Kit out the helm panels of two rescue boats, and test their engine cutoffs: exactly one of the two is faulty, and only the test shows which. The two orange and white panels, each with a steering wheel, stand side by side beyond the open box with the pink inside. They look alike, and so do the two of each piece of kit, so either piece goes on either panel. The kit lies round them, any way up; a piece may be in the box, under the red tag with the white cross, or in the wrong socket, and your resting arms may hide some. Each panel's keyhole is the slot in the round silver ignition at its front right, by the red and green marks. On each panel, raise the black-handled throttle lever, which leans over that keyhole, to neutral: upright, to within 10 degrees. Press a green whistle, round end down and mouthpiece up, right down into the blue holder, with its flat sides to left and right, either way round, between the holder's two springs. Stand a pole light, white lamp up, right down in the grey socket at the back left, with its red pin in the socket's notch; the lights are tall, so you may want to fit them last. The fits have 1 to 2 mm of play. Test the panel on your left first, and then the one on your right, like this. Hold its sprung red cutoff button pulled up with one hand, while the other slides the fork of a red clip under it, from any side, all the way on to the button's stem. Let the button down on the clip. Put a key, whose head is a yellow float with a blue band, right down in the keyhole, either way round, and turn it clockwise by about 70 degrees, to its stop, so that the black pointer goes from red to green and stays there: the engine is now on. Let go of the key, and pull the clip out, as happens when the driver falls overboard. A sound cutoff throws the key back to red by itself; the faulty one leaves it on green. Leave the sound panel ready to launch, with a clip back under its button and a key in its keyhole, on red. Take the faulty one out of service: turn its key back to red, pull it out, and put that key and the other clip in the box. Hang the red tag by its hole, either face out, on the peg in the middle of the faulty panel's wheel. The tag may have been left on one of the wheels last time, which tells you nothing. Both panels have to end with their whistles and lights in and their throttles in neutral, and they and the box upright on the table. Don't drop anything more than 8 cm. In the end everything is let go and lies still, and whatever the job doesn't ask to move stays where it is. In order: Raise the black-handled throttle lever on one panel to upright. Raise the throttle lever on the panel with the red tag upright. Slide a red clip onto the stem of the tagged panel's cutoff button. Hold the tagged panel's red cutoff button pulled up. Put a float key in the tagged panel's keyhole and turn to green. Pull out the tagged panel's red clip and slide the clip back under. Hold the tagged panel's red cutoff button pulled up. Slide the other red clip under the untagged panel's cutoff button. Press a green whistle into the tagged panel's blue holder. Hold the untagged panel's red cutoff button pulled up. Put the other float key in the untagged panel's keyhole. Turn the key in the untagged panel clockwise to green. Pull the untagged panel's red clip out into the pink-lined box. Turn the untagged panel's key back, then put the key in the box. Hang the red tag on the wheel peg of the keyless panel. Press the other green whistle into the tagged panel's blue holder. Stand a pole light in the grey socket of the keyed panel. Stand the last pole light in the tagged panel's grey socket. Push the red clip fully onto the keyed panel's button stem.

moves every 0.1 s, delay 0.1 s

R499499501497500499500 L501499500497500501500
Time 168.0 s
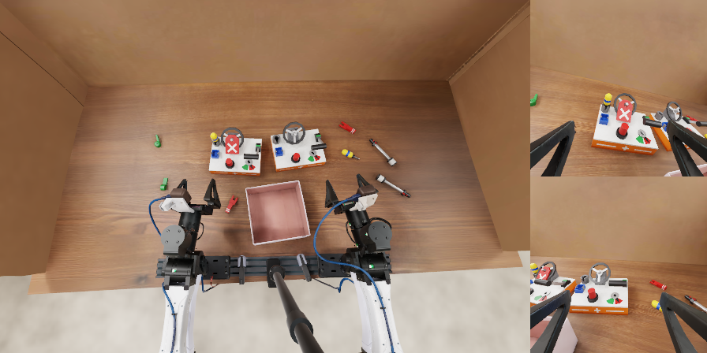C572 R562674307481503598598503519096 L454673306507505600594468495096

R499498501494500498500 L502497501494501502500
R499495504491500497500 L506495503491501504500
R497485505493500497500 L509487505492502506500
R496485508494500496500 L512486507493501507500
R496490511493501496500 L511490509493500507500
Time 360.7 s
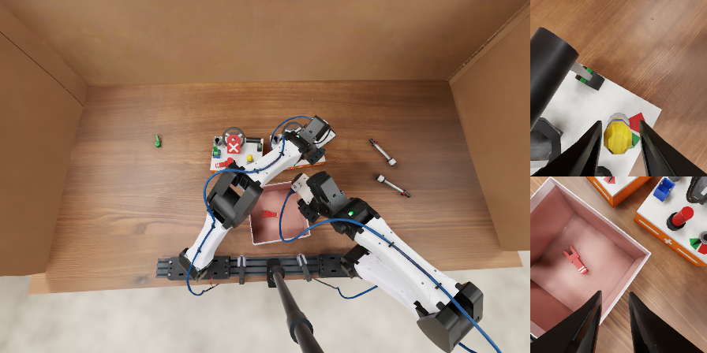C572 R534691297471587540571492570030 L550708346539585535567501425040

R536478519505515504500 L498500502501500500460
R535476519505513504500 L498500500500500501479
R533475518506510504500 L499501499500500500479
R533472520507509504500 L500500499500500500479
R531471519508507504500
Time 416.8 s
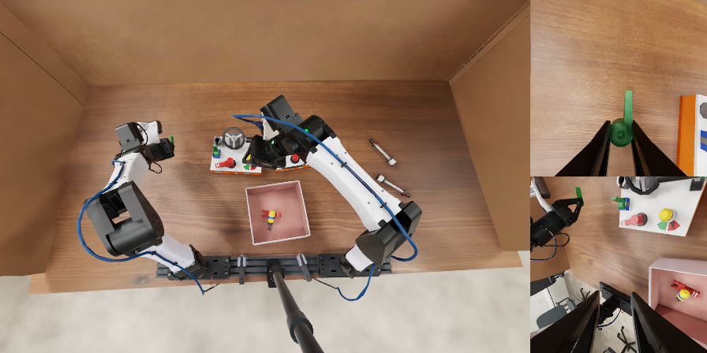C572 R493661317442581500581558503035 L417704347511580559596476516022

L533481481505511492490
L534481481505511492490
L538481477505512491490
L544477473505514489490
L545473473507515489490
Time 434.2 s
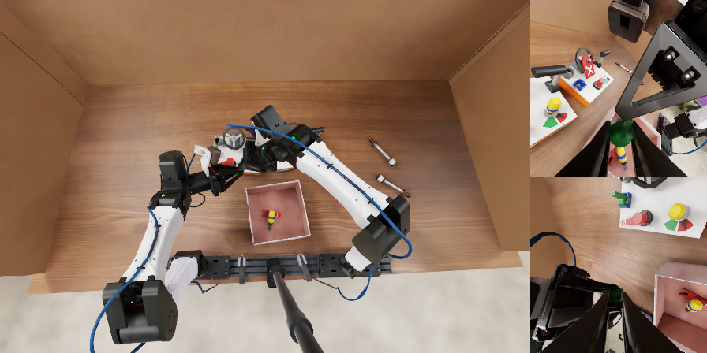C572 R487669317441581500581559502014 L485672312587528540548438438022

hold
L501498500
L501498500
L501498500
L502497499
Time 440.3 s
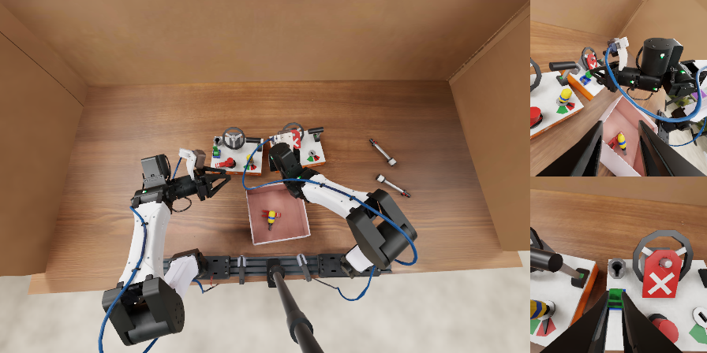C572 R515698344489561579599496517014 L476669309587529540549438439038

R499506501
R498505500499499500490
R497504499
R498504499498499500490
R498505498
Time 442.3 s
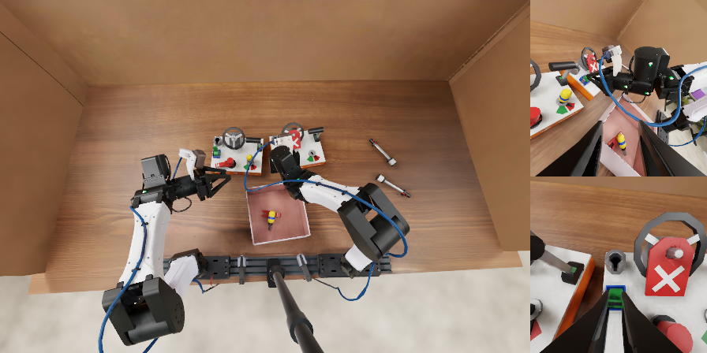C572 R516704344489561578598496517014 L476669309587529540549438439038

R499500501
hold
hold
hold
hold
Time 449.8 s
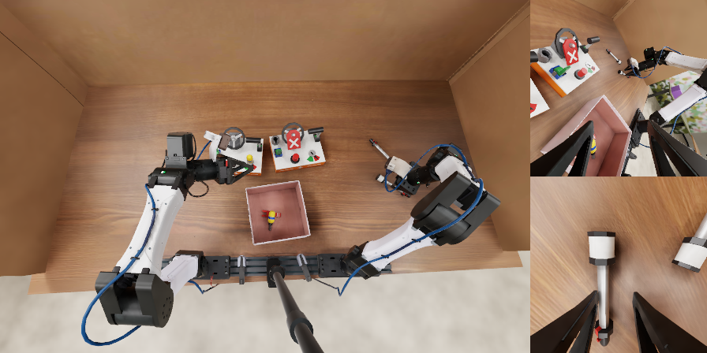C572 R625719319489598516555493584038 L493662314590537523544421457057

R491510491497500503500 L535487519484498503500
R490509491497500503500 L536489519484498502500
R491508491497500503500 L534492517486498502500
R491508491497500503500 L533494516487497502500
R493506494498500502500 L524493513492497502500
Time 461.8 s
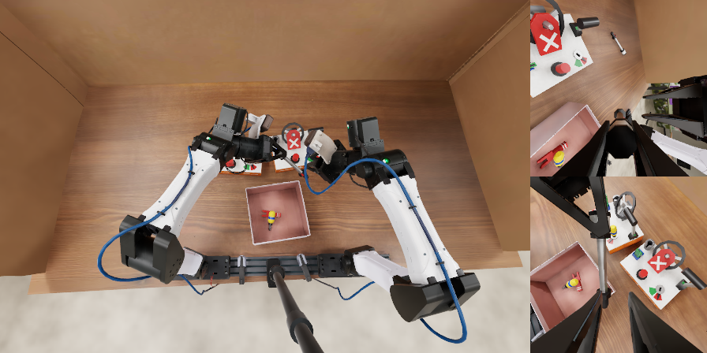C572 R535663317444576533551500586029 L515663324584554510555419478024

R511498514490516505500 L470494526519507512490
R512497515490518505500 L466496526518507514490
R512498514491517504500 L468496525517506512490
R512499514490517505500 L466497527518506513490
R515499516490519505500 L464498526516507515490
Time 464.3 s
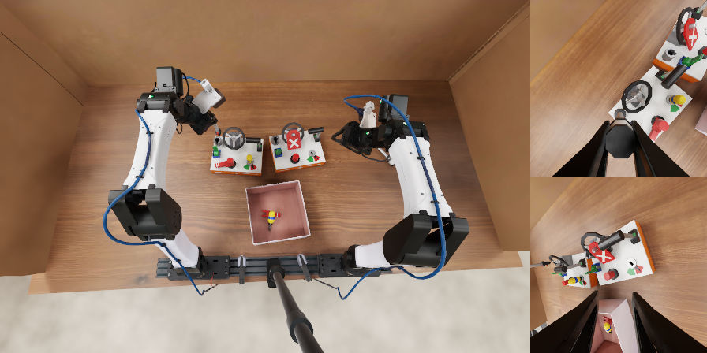C572 R563676342458584536582551476037 L462673356537584541568505427024

R528507515489526508500 L493517499496499501490
R528507515489526508500 L493515498496499500490
R529508514489526508500 L493515498496499500490
R529509513489526508500 L493514498496499500490
R529510513489526508500 L495513498497499500490
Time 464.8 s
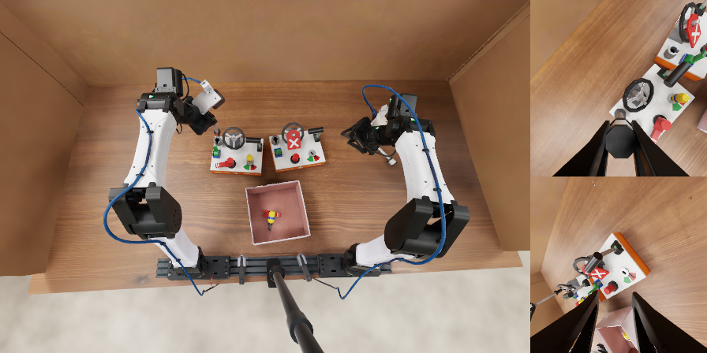C572 R573681346461585535565553446037 L461675356536584540569504427024

R530510513490526508500 L498509498
R530510512490526508500 L499504499
R531511510489526508500
R531511510489526508500
R532512509490526508500
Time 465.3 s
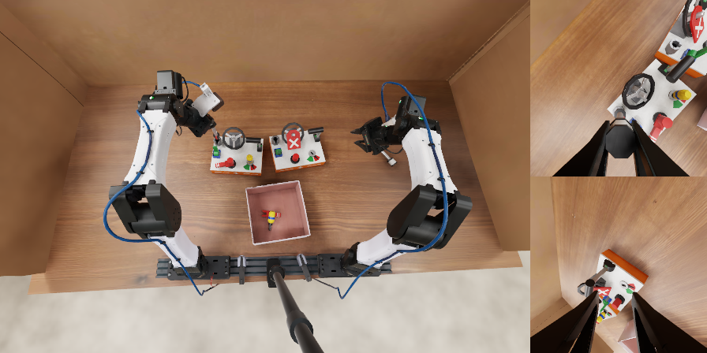C572 R581686349462586535542550424037 L460677356536585538569503428024

R532512508490526508500
R532513507490526508500
R532514507490526508500
R533515506490526509500
R533515505490526509500
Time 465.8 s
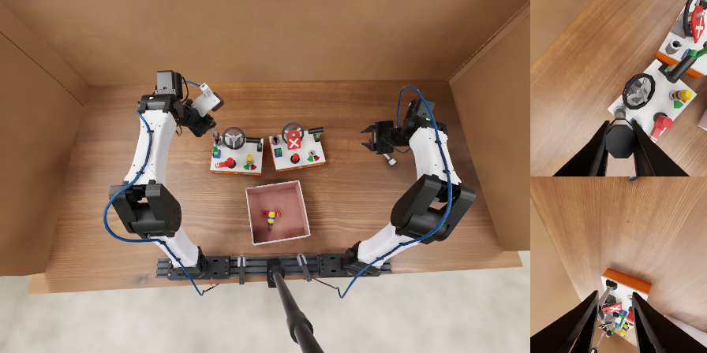C572 R592693351464586535509541409037 L460677356536585538569503428024

R533515505490526509500
R532515504490526509500
R532515503490526509500
R532516502490526509500
R532517501490526509500
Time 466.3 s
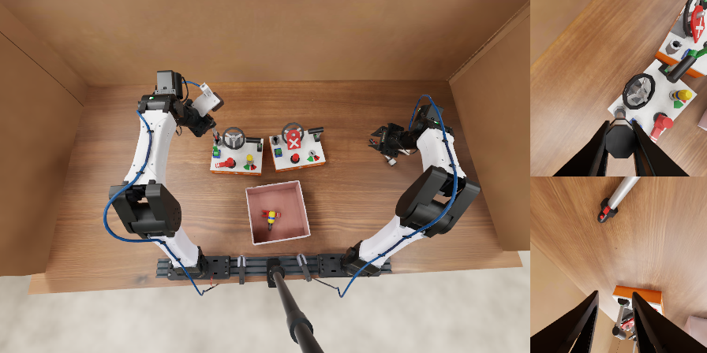C572 R601699351465587535480530407037 L460677356536585538569503428024

R532518500490526509500
R532518499490526509500
R532519499490526509500
R531519498491525508500
R524513499493519506500
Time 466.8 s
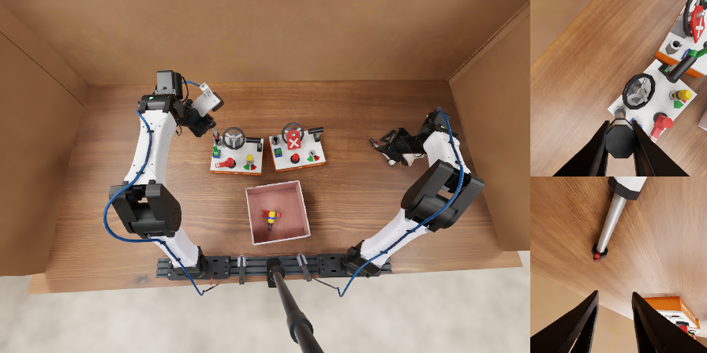C572 R611707350465587535450515415037 L460677356536585538569503428024

R522512498493517505500
R521511498494516505500
R521512497494515504500
R520511497495514504500
R515507498496510502500
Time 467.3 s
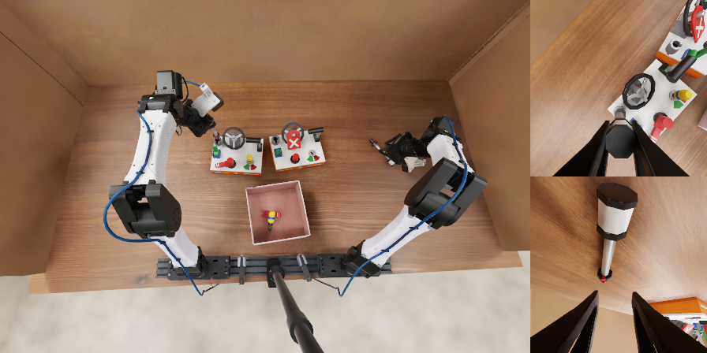C572 R616711349466587536435505425037 L460677356536585538569503428024

R514506499496509502500
R514507499496509502500
R516509498496509502500
R516510497496509502500
R516508497497509501500
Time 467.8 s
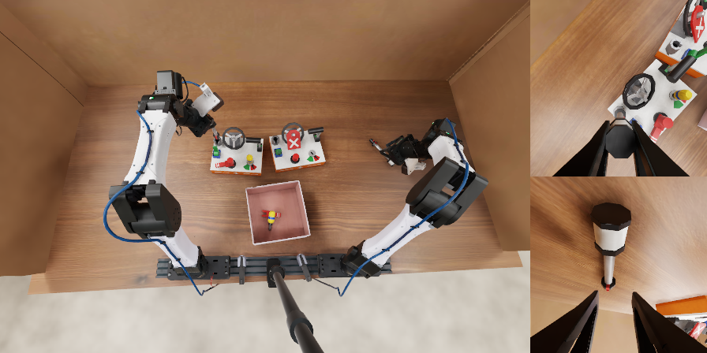C572 R618714348465587536428500430037 L460677356536585538569503428024

R514505498497507501500
R511504498497505500500
R509504498497504500500
R508504498497503500500
R509504498498503500500
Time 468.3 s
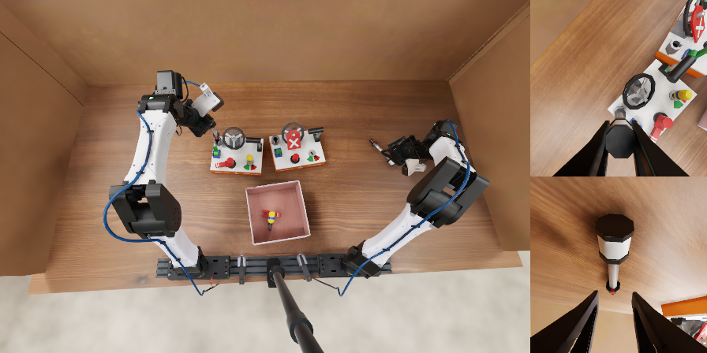C572 R620714348466587537425499433037 L460677356536585538569503428024

R509504498498503500500
R507503497498503499500
R505502498
R503501498
R502501499
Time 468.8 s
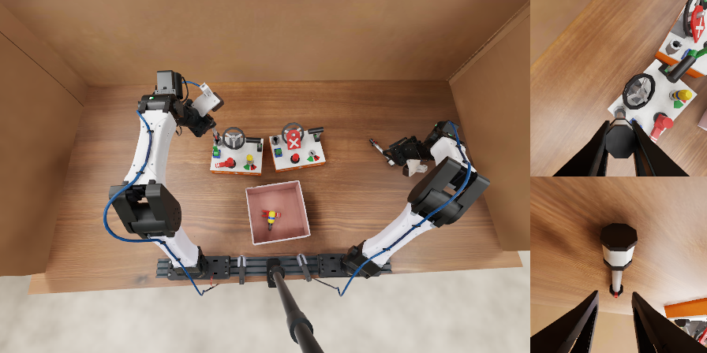C572 R621715348467587536424498435037 L460677356536585538569503428024

hold
hold
hold
hold
R496506503 L499502501
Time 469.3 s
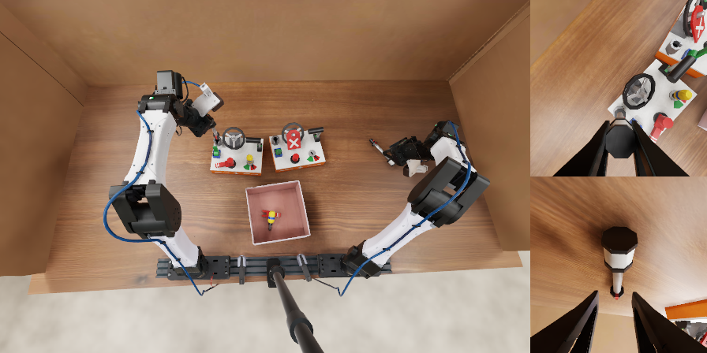C572 R622715348468588536423498436037 L460677356536585538569503428024

R492513506 L499503501499500500490
R491519505 L498505500
R489523500497500502500 L498506501
R486523498496499503500 L498508501498501500490
R485520497497498503500 L499510501
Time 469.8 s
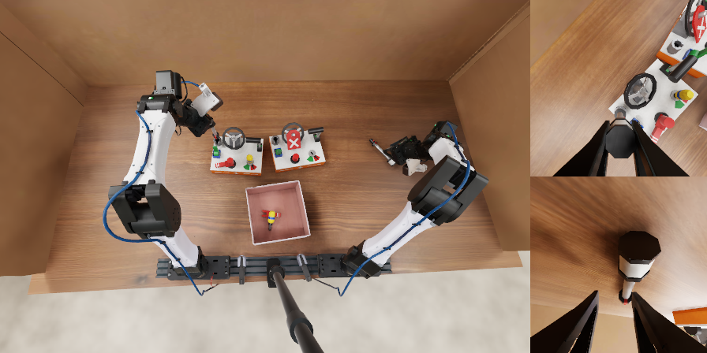C572 R624718350470587539422501438037 L460677356536585539569503428024

R486515497498498502500 L500510501
R486513497498498502500 L500509500498501500490
R485513495497498502500 L500509500
R485513495497498502500 L500509500497501500490
R485513495497497502500 L501509501497501500490
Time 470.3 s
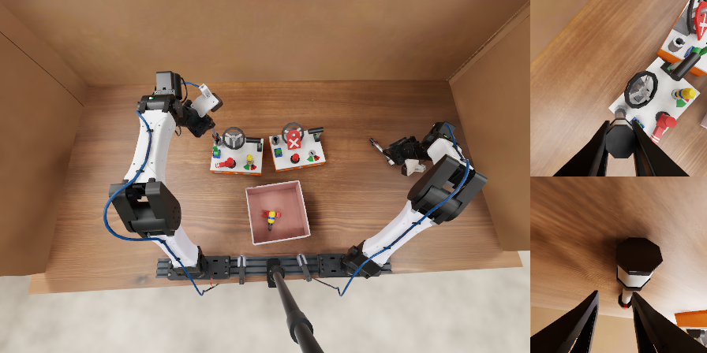C572 R624719351470587539422501438037 L459679356536585538569503428024

R485513495497497502500 L501509501
R488510496497498502463 L501506500
R494503499499499501463 L501505500
R499499500500500500488 L501505500
R499499500500500500490 L502506500
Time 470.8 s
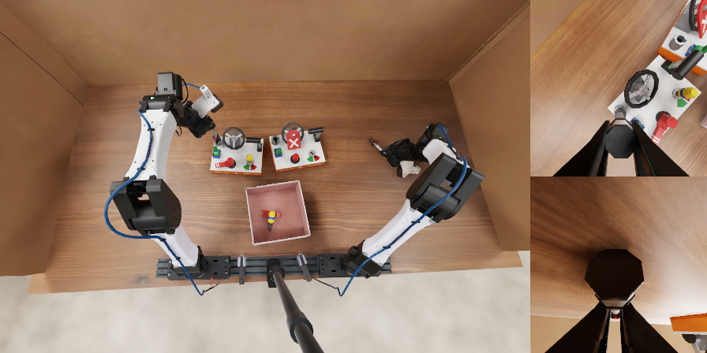C572 R620723350468587536423498437011 L459681356536586536569502428024

R497490500500499499490 L502507500500501500490
R495480500501498498490 L502507499
R487469501503493493490 L502506499
R481458503507488487490 L502504500
R477449506510484482490 L502505500
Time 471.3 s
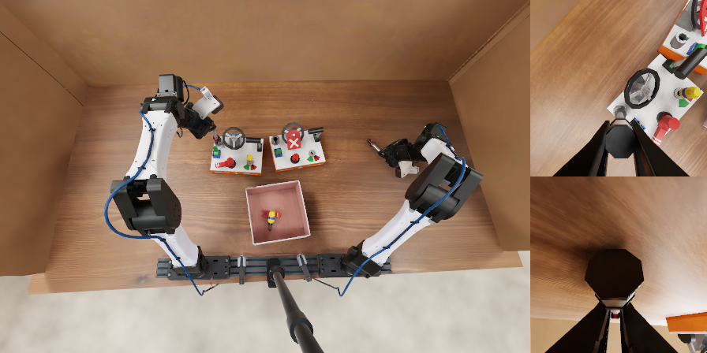C572 R617722348468589533425497434011 L459682356536586536569502428024

R478444508513482480490 L502507500
R489457508511487484490 L502505500
R489460505510488484490 L501508500499500500490
R485461504509487483490 L501511499
R488465503508489486490 L501510499
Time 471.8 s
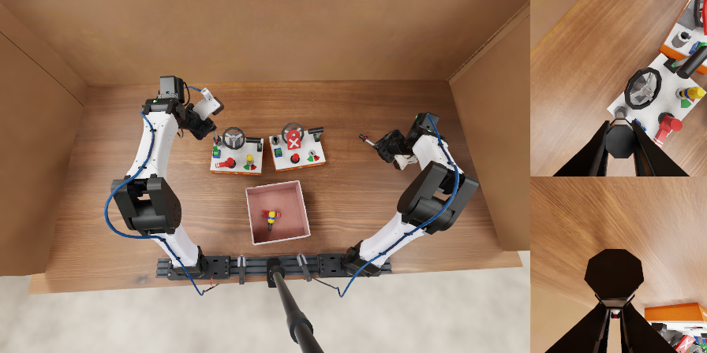C572 R606709349477591535441516421011 L459685356536586537569502428024

R486459506510487485490 L500506499
R484458504511486483490 L500503499
R478455504511484481490 L501503499
R475451506513482480490 L500503499
R476452506513483479490 L500503499
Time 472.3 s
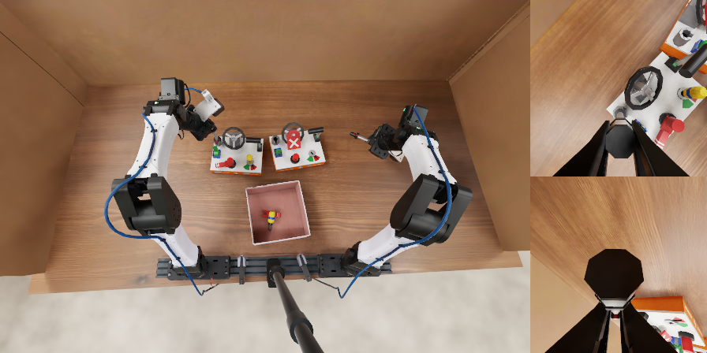C572 R595697351485590541463533413011 L459686356536586536569502428024

R477456504512483479490 L500503499
R477458504512483479490 L500503499
R477458504512483479490 L500503499
R477459504512483478490 L500503499
R477459503512483478490 L500503499
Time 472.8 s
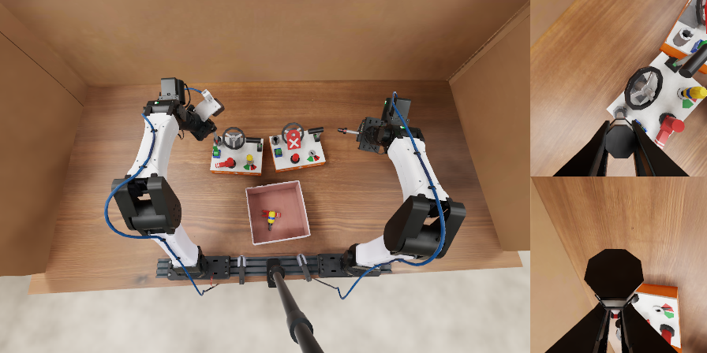C572 R584687353493588548490547412011 L459686356536586536569502428024

R477461503512484479490 L500503499
R477462503513484479490 L500503499
R477464503513484479490 L500503499
R477465502512484479490 L500503500
R477467502512484479490 L500503499
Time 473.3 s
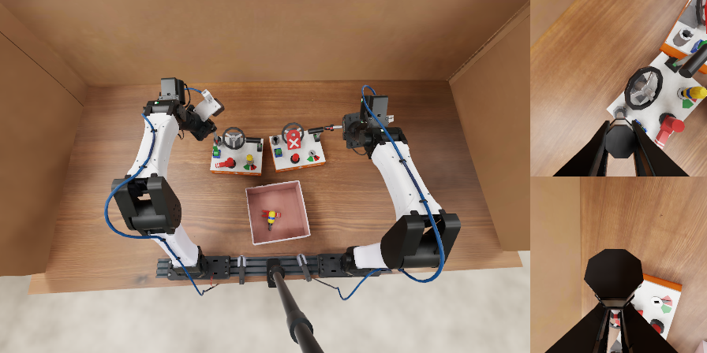C572 R568677354500582558526555421011 L459686356536586537569502428024

R477467503513484479490 L500503499
R477469502513484479490 L501503500
R477471502513484479490 L500503499
R477473502512484479490 L500503499
R477475501512484479490 L500503499
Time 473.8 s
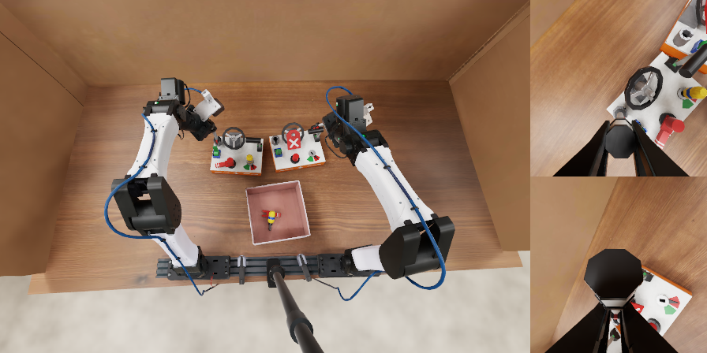C572 R556672356503575566553555436011 L459686356536586537569502428024

R477477501513484479490 L500502500
R477480501512484479490 L501503499
R477482501512484479490 L500502500
R477484502512484479490 L500502500
R477490502511484479490 L500502500
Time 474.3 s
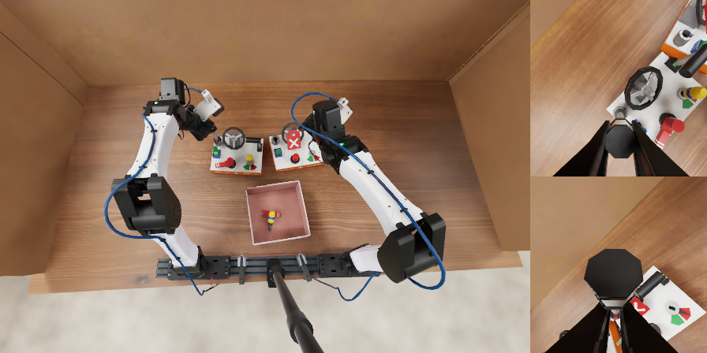C572 R542670356501565576578547459011 L459686356536586537569502428024

R477495502510484479490 L500502500
R477501503510484479490 L501502500
R476508503509484478490 L500502500
R477512502508484478490 L500502500
R479512502507485479490 L500502500
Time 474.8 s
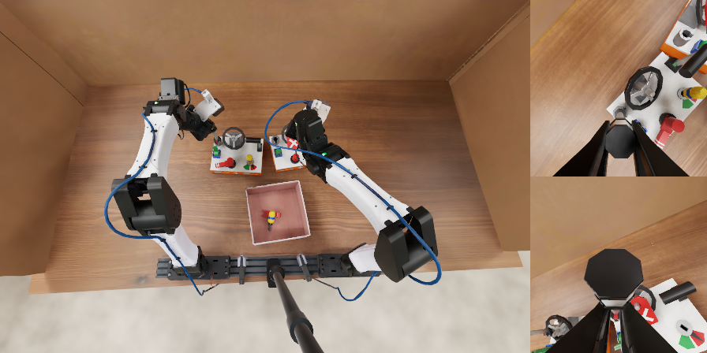C572 R529671357496554584593532484011 L459686356536586537569502428024

R482511503507487481490 L500502500
R483511503507488483490 L500502500
R483513503507488483490 L500502500
R484514502506489484490
R490509502505492488490 L500502500
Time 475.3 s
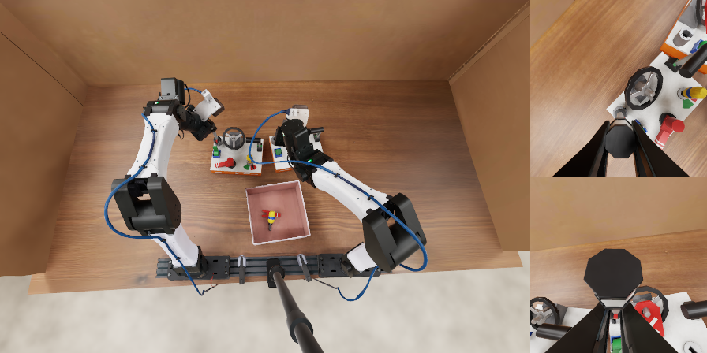C572 R520678358490548587599514504011 L459686356536586537569502428024

R492506502504493489490
R492504503505494491490
R492503503505494492490
R494506501503496493490
R496505501502497495490
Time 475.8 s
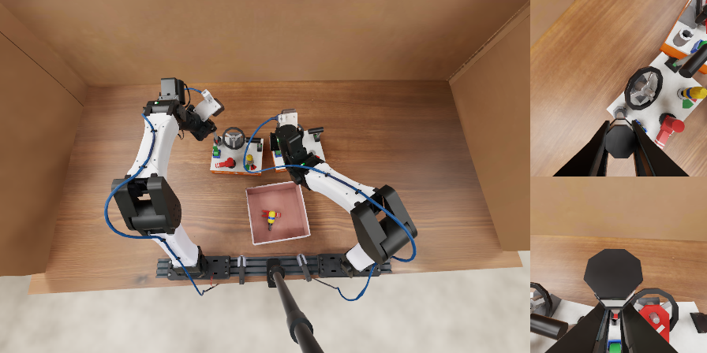C572 R515683358487546588599502514011 L459686356536586537569502428023

R496503501502498496490
R497502502501499497490
R497502502
R498501502501500498490
R499499502
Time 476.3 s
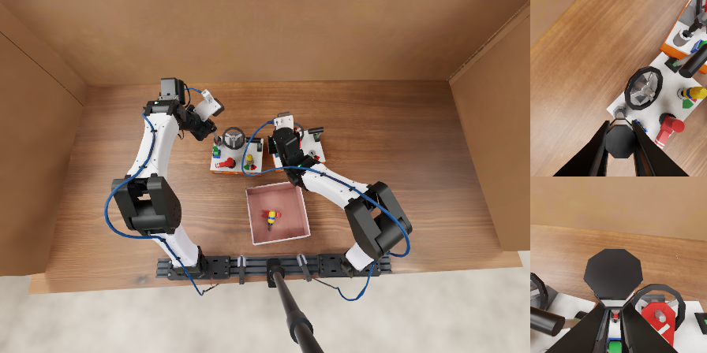C572 R513688357486547587599498517011 L459686356536586537569502428023

R500495503
R500494503
R500493503
R501493503
R501493503
R500494503 L500502500
R500495502
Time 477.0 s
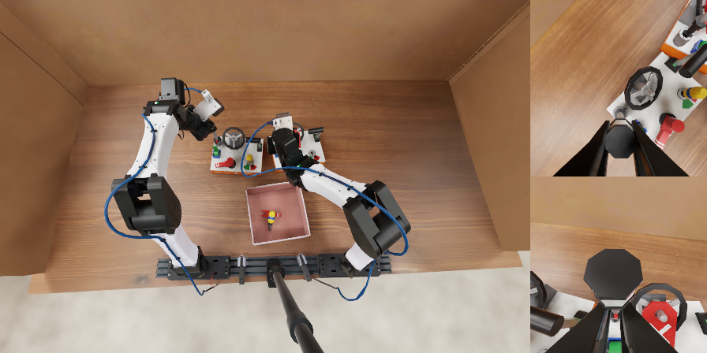C572 R513688357487547587598497517011 L459686356536586537569502428023

R500495502
R500496502
R499496502
R499496502
R499496501
R499496501
R499496501
R499496501
R499496501
R499496501
R499496501
R499497501
R500497501
hold
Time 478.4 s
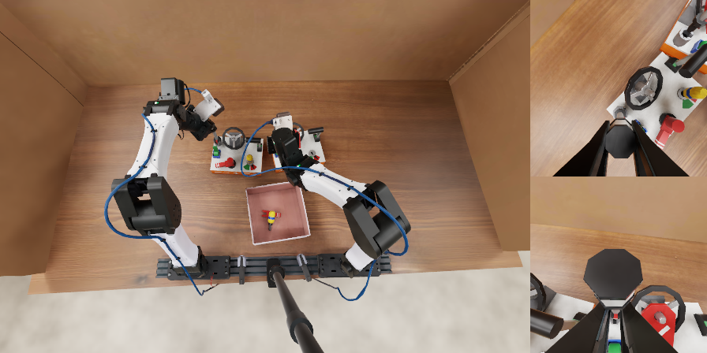C572 R513687358487546588599496517011 L459686356536586537569502428023

hold
R500501500 L500501500499500500530
R499503499 L500500501500500500530
R499505499499500500490 L497485500502500500523
R499507498 L495462499507500500500
R499508498 L495454502510500500500
R500509498 L493446505512500500500
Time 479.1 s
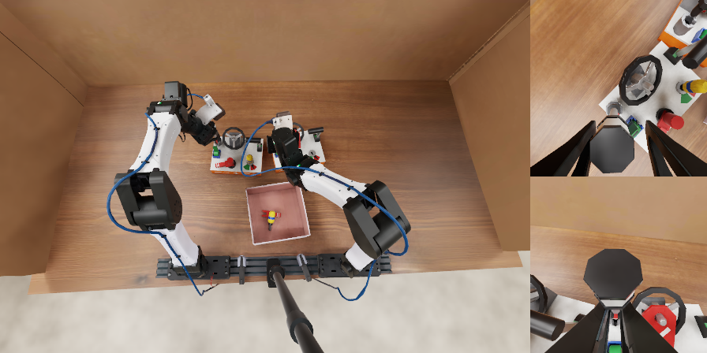C572 R513686358487545588599497517011 L459691354536589529569496428052

R500510498498501499490 L493440505512500500500
R500512498497501498490 L495445507513500500500
R500513498497500498490 L497453508513500500500
R500514499497500498490 L498460507512500500500
R500515499497500498490 L498462507511500500500
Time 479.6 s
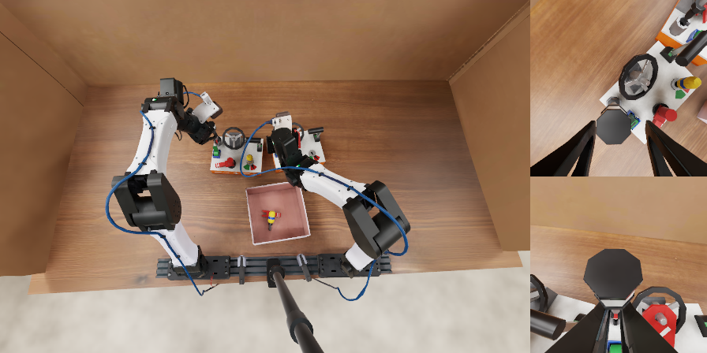C572 R513687358487546588599496517011 L458687353536589528569495428052

R500515499497500499490 L499463507511500500500
R500514499 L499463507511500500500
R502513500 L499464506511500499500
R503513501 L499464506511500499500
R503514500 L499464506511500499500
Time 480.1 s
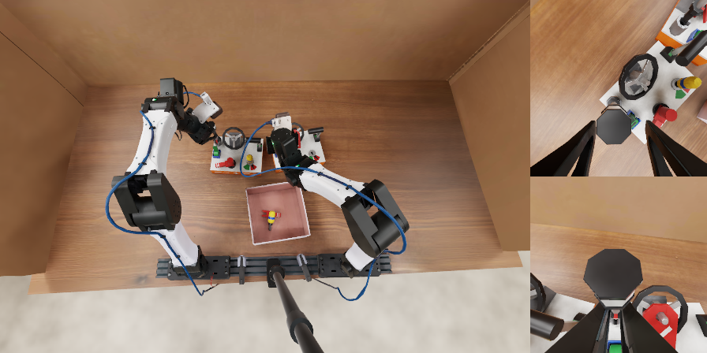C572 R513688358487546588599496517011 L458687353536589528569495428052

R503515500 L499464506511501499500
R504516500497501499490 L499464506510501499500
R504517500496500499490 L499466506510500499500
R503518500496500499490 L501472505508500499500
R503519500496500498490 L502483502505501499500
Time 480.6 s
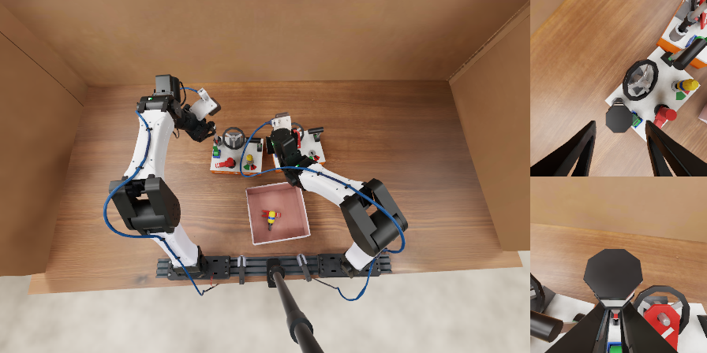C572 R513689358487546588599496517011 L457680354535587535569501428052

R503521500496500499490 L502494502
R503521500497500499490
R504522500497501499490 L501502501
R504522499497500499490 L500503500
R505521498496500499490 L500503500
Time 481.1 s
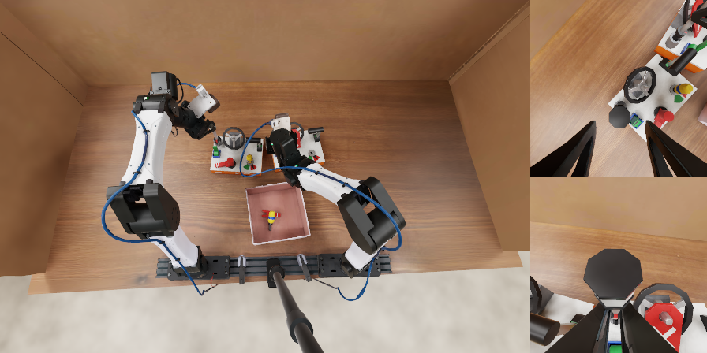C572 R512690359487546588599496516011 L457678354536586537569502427052

R505521497496500499490 L500503500
R505521497496500499490 L500503500
R505521497496500498490 L500503500
R505521497495500498490 L500503500
R504521496495500498490 L500503500
R503517496496499499490 L500503500
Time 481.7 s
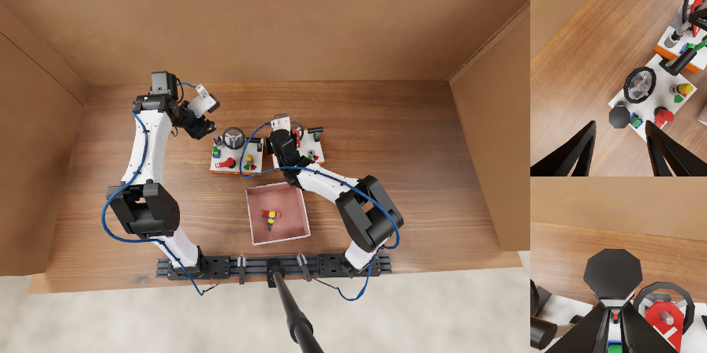C572 R512692359488546588599495516011 L457678354536586537569502427052

R503509496 L500503500
R503507496 L500503500
R503506496 L500503500
R503506496 L500503500
R502505496 L500502500
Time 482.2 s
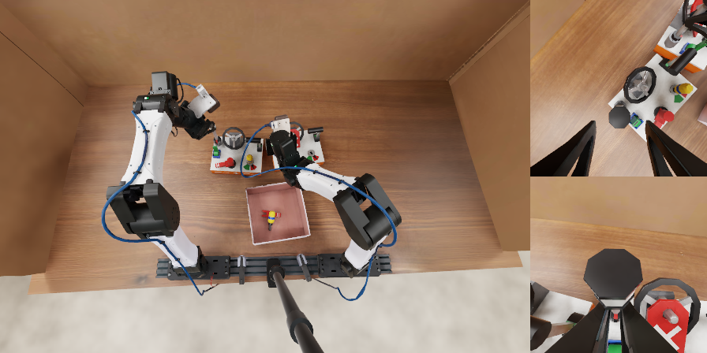C572 R512694359487547587599496517011 L457678354536586537569502427052

R502503497
R502503498
R502502498
R502502498
R502501499
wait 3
R500500500500500500532 L496497492501494499500
R500500500500500500532 L492493485503489499500
R496486495502499501521 L487490474504482498500
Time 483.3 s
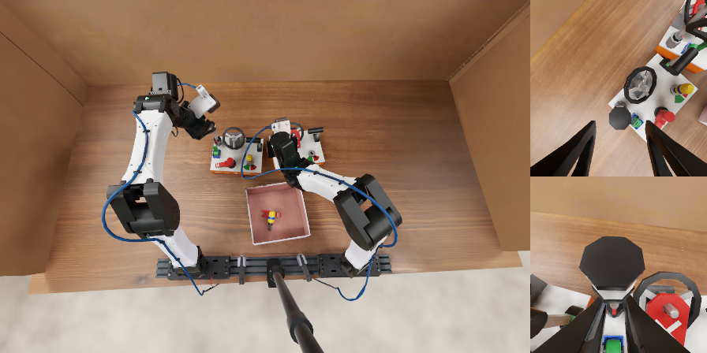C572 R514697356488551585598494517031 L457679354536585537570502428052

R489462495507499505500 L483484467505477497500
R492455490507499504500 L480484464505473497508
R495450488507500505500 L478489464504472497508
R502448487506501504500 L479495466502473497500
R511449485505503504500 L479499468502474497500
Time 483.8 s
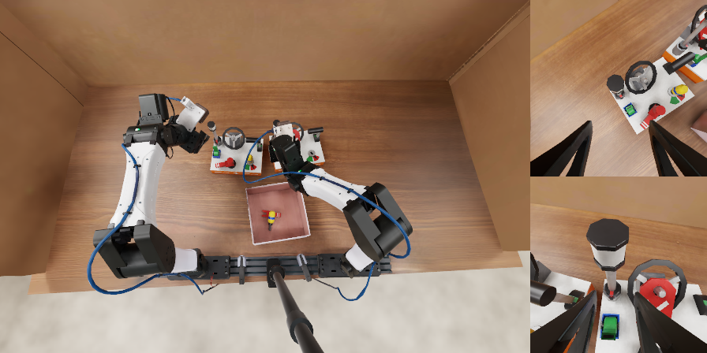C572 R516693351488554583598493519041 L452673343528580553585505448059

R511452488506503504500 L482501474502478498500
R516454489506504505519 L482502474502479498500
R523460487504505504519 L482502474502479498500
R528462485503505503509 L482503473502479498500
R532462488503505504500 L482502473503479498500
